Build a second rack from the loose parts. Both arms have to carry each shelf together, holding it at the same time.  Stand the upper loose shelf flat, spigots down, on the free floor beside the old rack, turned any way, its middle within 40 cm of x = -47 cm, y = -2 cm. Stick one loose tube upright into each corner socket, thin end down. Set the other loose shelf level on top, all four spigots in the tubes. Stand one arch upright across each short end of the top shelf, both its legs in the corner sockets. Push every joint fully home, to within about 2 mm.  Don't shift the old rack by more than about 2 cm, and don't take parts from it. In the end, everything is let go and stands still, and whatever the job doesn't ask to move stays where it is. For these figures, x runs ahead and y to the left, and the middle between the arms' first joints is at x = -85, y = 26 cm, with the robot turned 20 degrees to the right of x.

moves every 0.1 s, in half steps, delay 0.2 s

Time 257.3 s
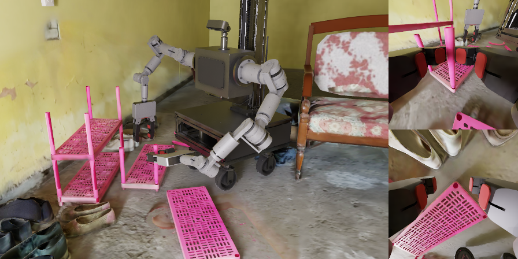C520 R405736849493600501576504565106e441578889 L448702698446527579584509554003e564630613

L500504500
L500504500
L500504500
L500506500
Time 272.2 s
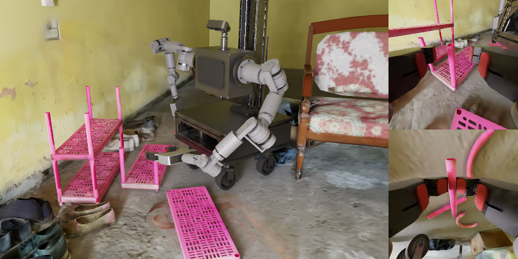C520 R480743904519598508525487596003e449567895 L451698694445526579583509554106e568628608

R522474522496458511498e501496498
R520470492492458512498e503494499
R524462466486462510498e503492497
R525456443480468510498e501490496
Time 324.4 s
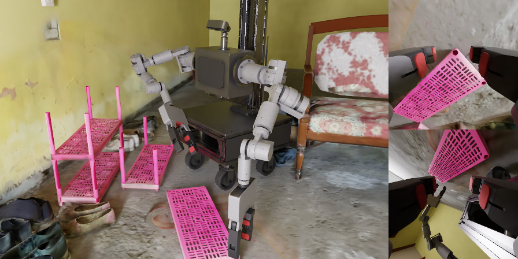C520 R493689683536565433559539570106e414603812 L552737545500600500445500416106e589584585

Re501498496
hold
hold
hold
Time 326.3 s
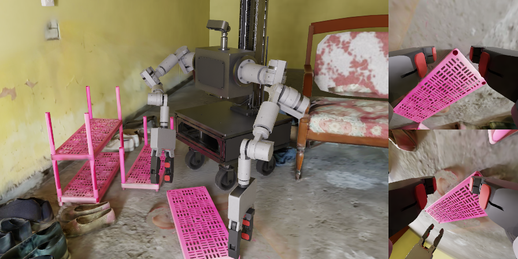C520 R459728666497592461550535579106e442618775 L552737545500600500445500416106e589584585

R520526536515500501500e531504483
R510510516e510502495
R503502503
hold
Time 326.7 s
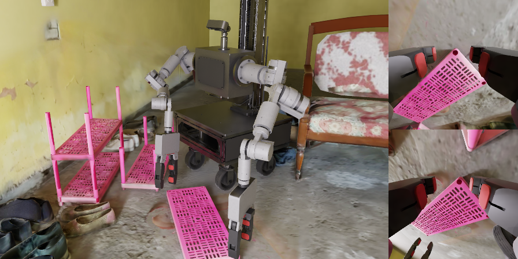C520 R463736676495597475550524583106e452620770 L552737545500600500445500416106e589584585

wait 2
R506510502501500498500 L501510498
R511520506503502497500 L501520498499502502500
R515524507 L503524499499504502500
R515522505503502499500 L499522497
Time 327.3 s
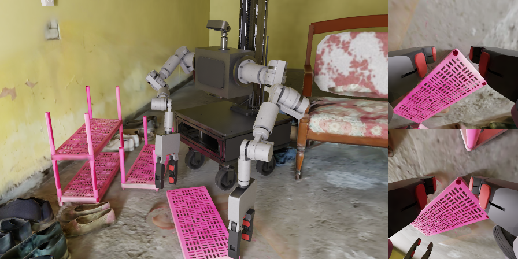C520 R463738676496597476551523583106e452621770 L552738545500600500445500417106e588585585

R513518504 L500520500498502499500
R505514504 L500516500
R502512501 L501514498
R500514500 L502516501
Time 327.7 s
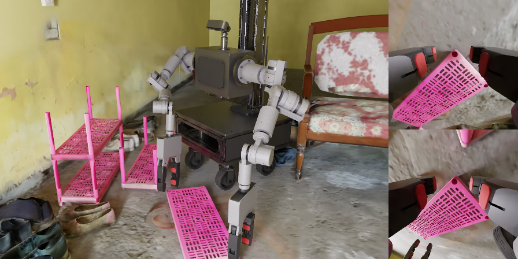C520 R466742677497597478552521583106e455622769 L552742544499600499443499418106e588588585

R500516500 L501518504
R500514500 L498516499
R500514500 L500514500
R500510500e512512502 L500510500
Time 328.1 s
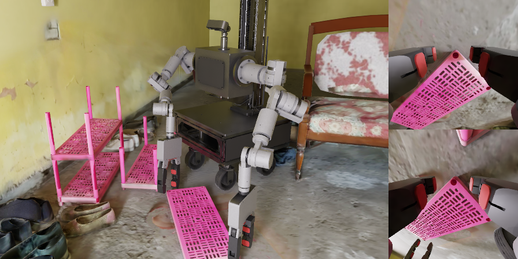C520 R466745677497597478553521582106e456623769 L552746545500600499443499418106e587590585

R502510501e514514502 L499510502
R500512500 L500510500
R500510500 L500510500
R498508499 L500508500
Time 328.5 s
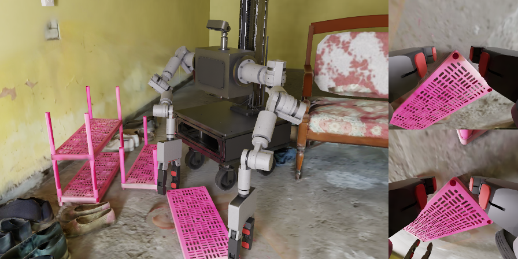C520 R466747677496597477552521583106e458624769 L552748545500600499443499418106e586592586

R500508500 L500508500
R500508500 L500508500
R500504500 L500506500
R500504500 L500504500
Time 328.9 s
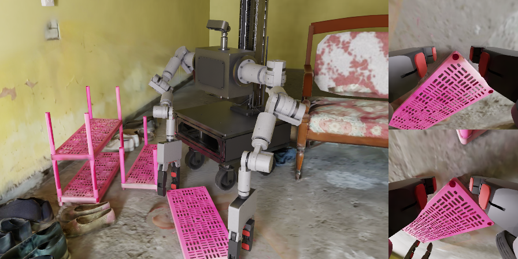C520 R466749677496597478552521583106e459625769 L553750545500600499443499418106e586594586

R500504500 L500504500
R500506500 L499504502
R500506500 L500504500
R500504500 L500506500
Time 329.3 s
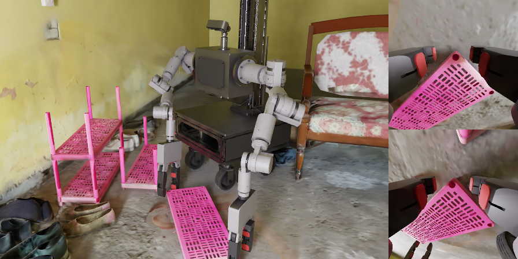C520 R466750678496597478552521583106e459625769 L553751545500600499443499418106e585595586

R502504501e510510501 L500506500
R500504500e512510502 L500504500
R500506500 L500504500
R500504500 L499504502
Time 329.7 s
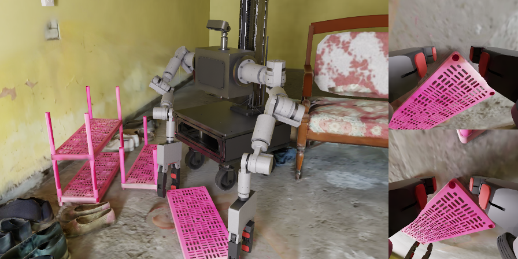C520 R466751677496597477553521582106e460626769 L553752544500600499443499418106e585596586

hold
R500502500
R500504500500500500460 L500502500500500500460
R500504500500500500460 L501500498500500500460
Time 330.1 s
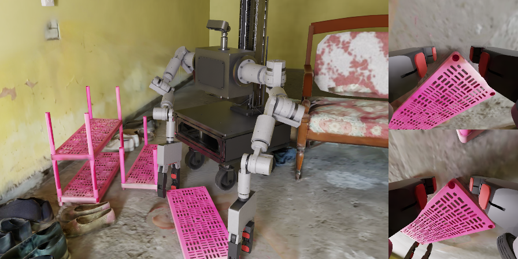C520 R466751677496597478552521583106e461627769 L553752544500600499443499418106e585596586

R501504498500502500460 L499500502502502501460
R503502499500500500460 L499500502502500501460
R500500500500500500474 L499500502500500500490
R504496495 L499500504500500500487
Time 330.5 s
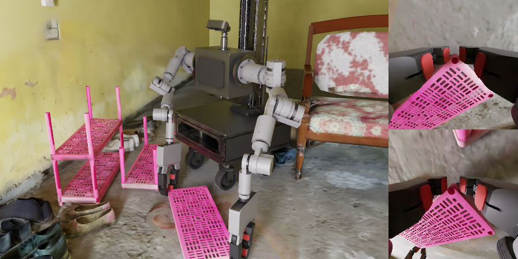C520 R464753679495598479552520583023e461627769 L553752542500600498443498418017e585597586

R501498498
hold
hold
hold
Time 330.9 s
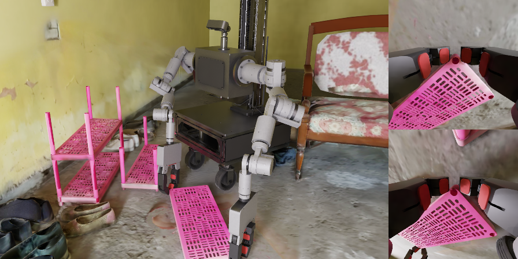C520 R465753679496598479552520583005e462627769 L553752543500600498444499417003e585597586

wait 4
R501500496
hold
hold
R501490498 L499492502
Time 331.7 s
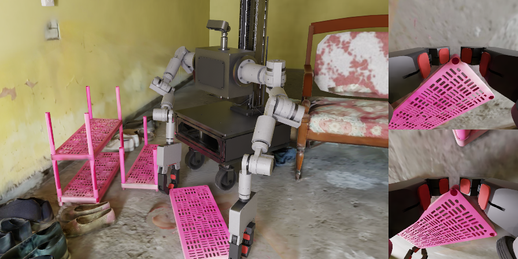C520 R465754679496598479552520583005e461627769 L553752543500600498444499417003e585597586

R501482498 L499484502
R499468496 L497468501
R497456495503500499497 L500456500
R494442494 L500442500
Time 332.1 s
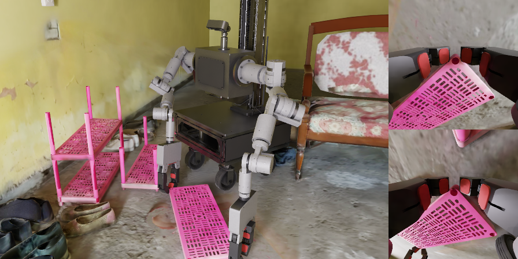C520 R465751679496598479552520583005e460626769 L553750543500600499444499417003e586594586

R492434491503498497497 L497434501502500501498
R490420491 L497418501
R487406489503498499497 L499406502500498500498
R487400489 L502402501
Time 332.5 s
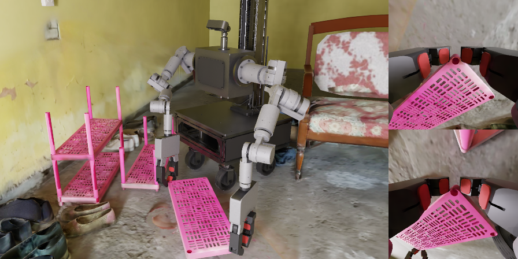C520 R463739678497598482552517584003e457621767 L554738544500600499445500417003e590584585

R487400489503500499498 L497402501
R494402494 L498402499
R496400494501500498498 L500402500
R497402495 L500402500
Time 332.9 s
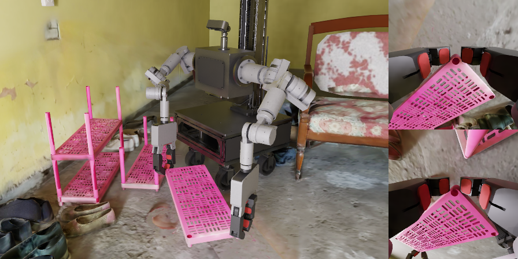C520 R460719677498599484551515585003e454611764 L553718544500600499446500416003e596571585

R498402493 L499402502
R497402495 L499402502
R497400495 L499402502
R499400497502500501498 L499402502
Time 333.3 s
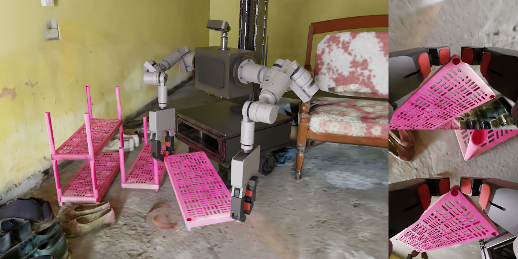C520 R459699676499599484551514585003e452601761 L553698544500600499446499416003e601561587

R498398499 L499400504
R501440498 L497440503
R501482498 L497482501
R503498497
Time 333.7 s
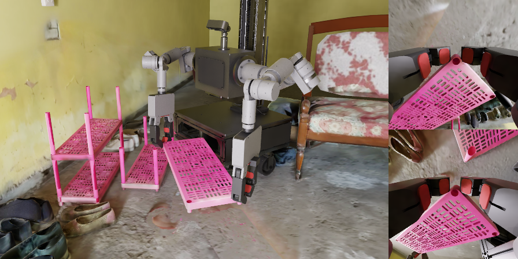C520 R458679676498599485551514585003e453589758 L553679544500600499446499416003e603554589

hold
hold
R494496506502500501498 L494496511
R487492515504500499498 L489492522502500501498
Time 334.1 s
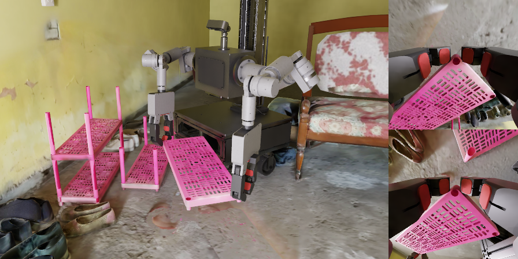C520 R458678676498599485552514585003e453588758 L553677544500600499446499416003e603553590

R484492518504498499498 L486492525
R484490518504498501498 L484492524
R483490520504500501498 L484492524
R484490518504500501498 L484490524
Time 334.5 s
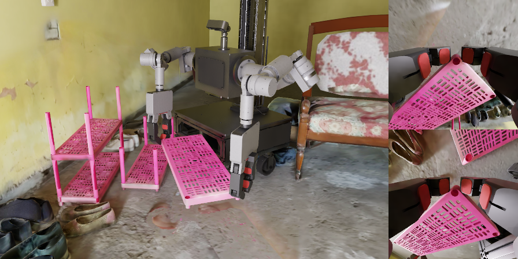C520 R455677679498599488551511585003e453586758 L551677548500600500446500416003e603552590

R488494511 L489494515
R488498511503500499498 L488496517500500500498
R486498517504500499498 L486498523
R483498520 L483500526
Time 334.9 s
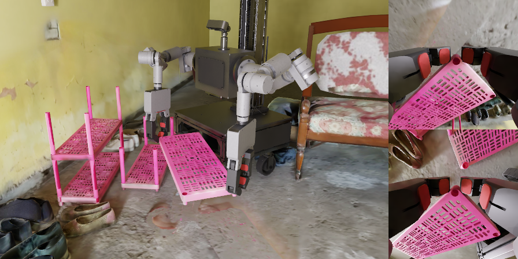C520 R452676683497600491551509586003e451585759 L549675552500600500447500415003e603550591

R483500520504498499498 L484500524
R481500521e487490506 L484498524
R484498518503500499498 L483498526
R486498517502500501498 L484500522499500502498
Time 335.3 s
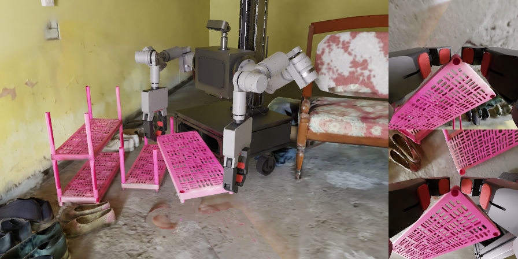C520 R448676687498600494550506586003e450584760 L546675557500600500447500415003e602549592

R486500518504500501498 L484500522
R485500520 L482498524
R483500520503498499498 L483500526
R483500520 L484500524
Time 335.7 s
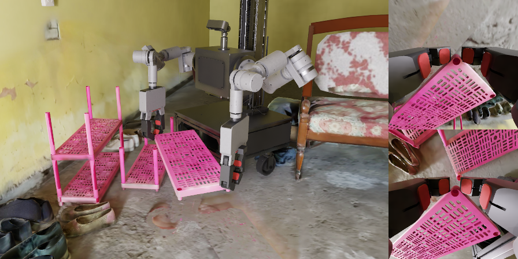C520 R445675692497600497550504587003e447583761 L543675562500600500447500415003e602547592

R485500520503500499498 L484500524500500500498
R482500522 L481498525
R486498518503500499498 L484498522
R486500518 L484500522
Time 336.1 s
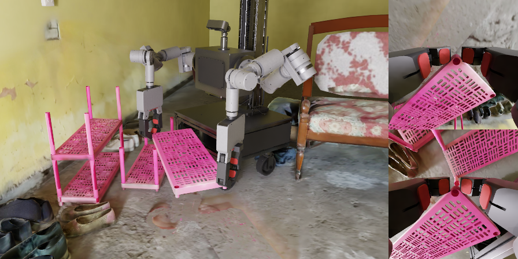C520 R441675696498600498549503587003e444584764 L540675567500600500448500415003e600546593

R485500520 L484500524
R485500520 L483500526
R484500522 L483500526
R484500522502500501498 L481500525
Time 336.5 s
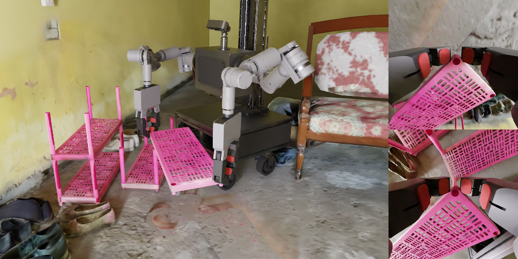C520 R437675700498600499549502587003e440585766 L536675571500600499448499415003e598544594

R484500522e482498515 L481500525
R488500517 L485500520
R488500517 L484498522
R487498521 L484498524
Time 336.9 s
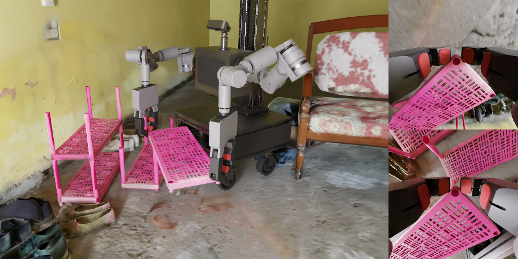C520 R434675705498600501549501587003e436586770 L533675576500600499448499415003e596542596

R484498522 L483500526
R484500522 L483500526
R484500522 L483500526502500501498
R486500523 L481500525
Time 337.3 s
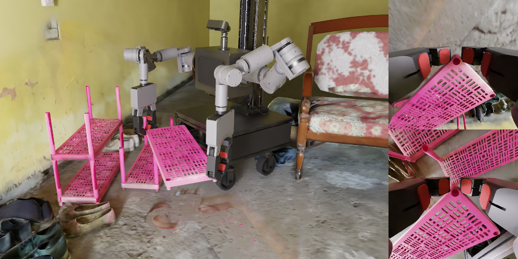C520 R431675710497600500549501587003e432588774 L530675581500600499448499415003e593541597

R487500519 L484500522
R487500519 L484500522
R489500522 L484500524
R488500523 L483500526
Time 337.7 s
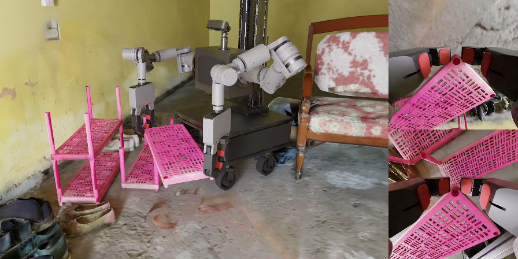C520 R428675714497600500549501587003e428589778 L527675585500600500448500415003e590540598

R486500523 L481500525
R486500523 L481500525
R486500525 L483500526
R489500520 L484500522
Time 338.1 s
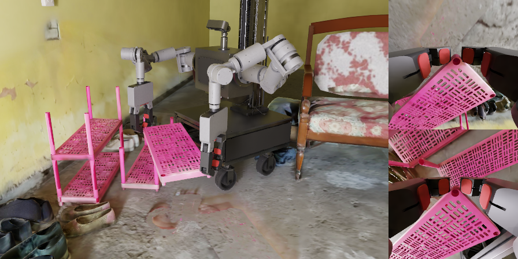C520 R425675719497600500549501587003e425590782 L524675590500600500448500415003e587539600

R489500520 L484500522
R488500523 L484500524
R488500525 L481498525
R488500523 L481500525
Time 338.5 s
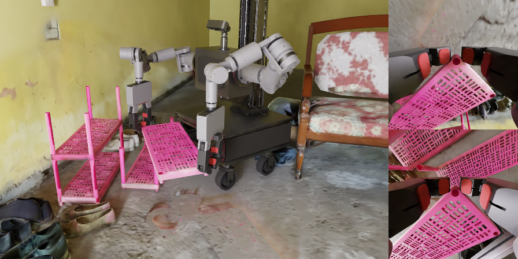C520 R422675724497600500550501587003e422591786 L521675595500600500448500415003e584538601

R488500523 L482500524
R490500524499502502498 L482500524500502500498
R491498520 L484500522
R491498522 L484500522
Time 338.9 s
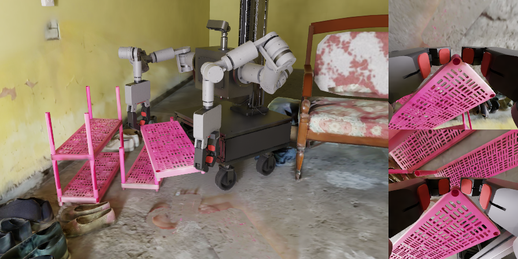C520 R420675730497600500550501587003e419592791 L518675600500600500447500415003e581536603

R490500524 L482500524
R489500526 L481500525
R490500524 L482500524
R490500524 L482498524499502502498
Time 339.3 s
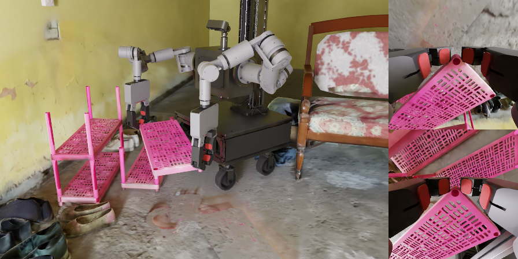C520 R417675735496600500550501586003e417593796 L515675604500600500447500415003e577536605

R489500526500502500498 L481498525
R491500522 L484500524
R491500522 L484500522
R492500525e489494532 L482500524
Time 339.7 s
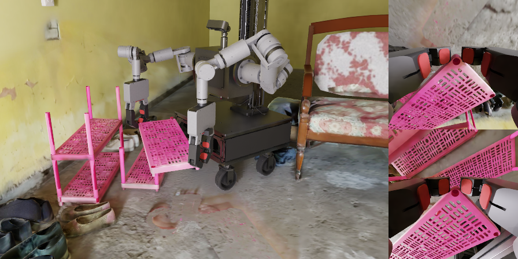C520 R415675740496600501551501586003e415594801 L511675609499600499446499416003e574535608

R491500527e489492534 L482500524502502501498
R491500527500502500498 L482500524
R490498524 L481500525
R492498525 L481500525500502500498
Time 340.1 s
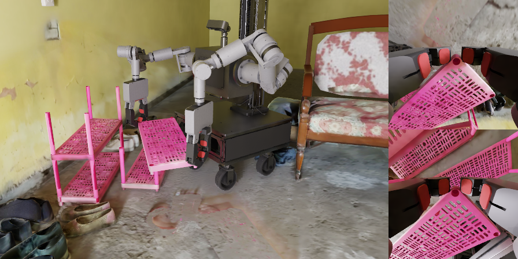C520 R414675746497600501552501586003e413594807 L509675614500600500446500416003e571534610

R493500523498502499498 L484500522
R493500523 L484500522500502500498
R492500525 L484500524
R491500527499502502498 L484500524500504500498
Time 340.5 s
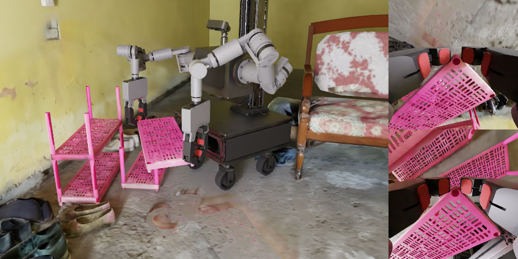C520 R411675751496600501552501585003e412594812 L505675618500600500445500417003e567534612

R493500527 L482500524
R494500525 L482500524
R494498525500502500498 L483500526
R494500525e496490530 L484500524500504500498
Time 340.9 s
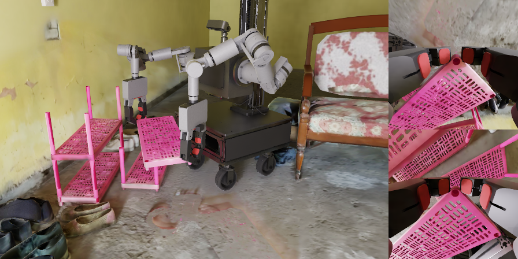C520 R410675757496600500553502585003e411594818 L502675623500600500444500417003e564534615

R494500525500502500498e495490534 L484500524
R494498525 L482500524
R496500526498502499498 L482500524502502501498
R495500528 L484500524502504501498
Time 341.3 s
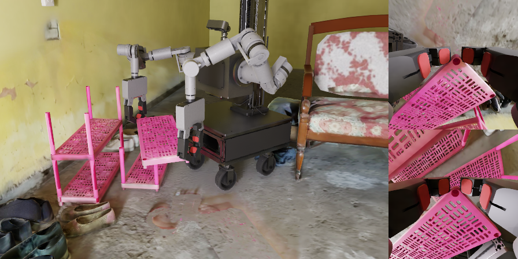C520 R409675763496600501554502584003e410593824 L499675627500600499442500418003e560534618

R493500527500502500498 L484500524
R494500525 L484500524
R496498518500502500498 L487500519
R496498520 L487500519499504502498
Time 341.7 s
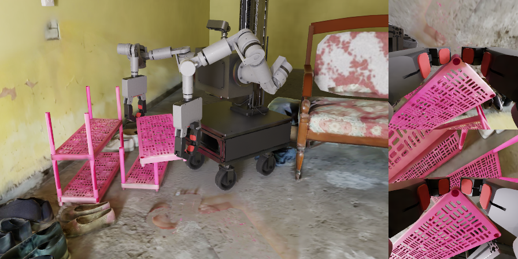C520 R407675768495600500555502583003e410593830 L496675632500600500441500419003e557535620

R496500524499504502498 L485498520
R498500527 L482498524
R497500528 L484500524500504500498
R495500528498502499498 L482500524
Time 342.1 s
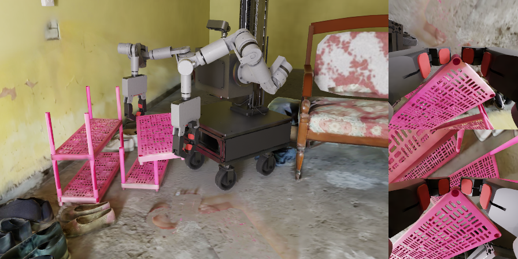C520 R406675773495600501557502582003e410592835 L493675636499600500440499420003e555535623

R496500526 L484500524
R496500526500504500498 L484500524500504500498
R497500516 L489500515
R499500516 L489500515
